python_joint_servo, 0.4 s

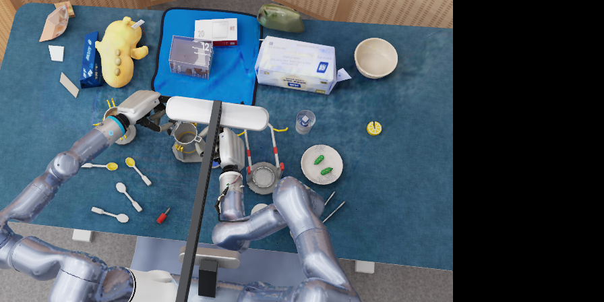R joints 85 -121 12 -78 -7 91 12, 417 78 108, 25 95 -19, 97 -25 1, 15, tips -14 103 112, -32 120 135, -27 82 75, -44 82 67, -61 88 57. L joints -16 -88 -64 -89 53 -8 32, 443 146 165, -19 -95 -25, 98 -21 4, 15, tips 29 97 108, 58 118 132, 54 83 87, 90 89 99, 80 91 59. Camera -82 -48 1505, 32 3 -95, 11 -99 0
right.servo_j([1.487, -2.114, 0.203, -1.369, -0.121, 1.592, 0.203])
right.gripper.move(0.015)
right.move_thumb(-0.014, 0.103, 0.112)
right.move_index(-0.032, 0.120, 0.135)
right.move_middle(-0.027, 0.082, 0.075)
right.move_ring(-0.044, 0.082, 0.067)
right.move_little(-0.061, 0.088, 0.057)
left.servo_j([-0.284, -1.543, -1.111, -1.557, 0.933, -0.136, 0.565])
left.gripper.move(0.015)
left.move_thumb(0.029, 0.097, 0.108)
left.move_index(0.058, 0.118, 0.132)
left.move_middle(0.054, 0.083, 0.087)
left.move_ring(0.090, 0.089, 0.099)
left.move_little(0.080, 0.091, 0.059)

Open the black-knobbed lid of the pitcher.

right.servo_j([1.512, -2.110, 0.183, -1.370, -0.090, 1.593, 0.231])
right.gripper.move(0.000)
right.move_thumb(-0.014, 0.103, 0.113)
left.servo_j([-0.271, -1.788, -1.411, -1.164, 0.774, -0.613, 0.738])
left.gripper.move(0.000)
left.move_thumb(0.029, 0.097, 0.109)
